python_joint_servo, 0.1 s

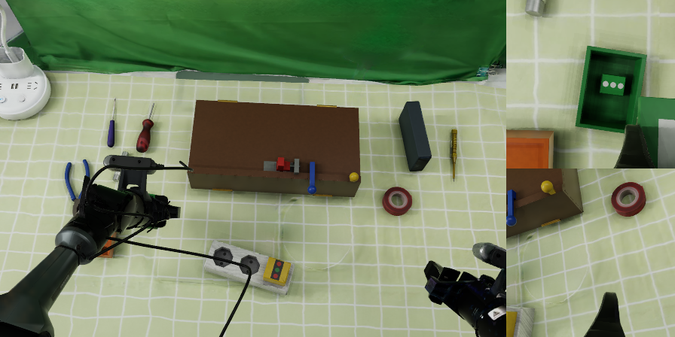R joints -12 47 -37 26 48 -7, 233 -273 205, 64 20 -74, -13 -93 -35, 55. L joints -15 93 -56 3 37 -14, 348 225 81, 33 -6 -94, -2 -100 6, 42. Camera 11 9 1027, 42 3 -91, 7 -100 0
right.servo_j([-0.204, 0.816, -0.639, 0.461, 0.830, -0.125])
right.gripper.move(0.055)
left.servo_j([-0.259, 1.625, -0.978, 0.056, 0.644, -0.246])
left.gripper.move(0.042)

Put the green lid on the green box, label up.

right.servo_j([-0.220, 0.867, -0.640, 0.369, 0.773, -0.226])
right.gripper.move(0.056)
left.servo_j([-0.250, 1.663, -0.931, 0.275, 0.514, -0.323])
left.gripper.move(0.035)
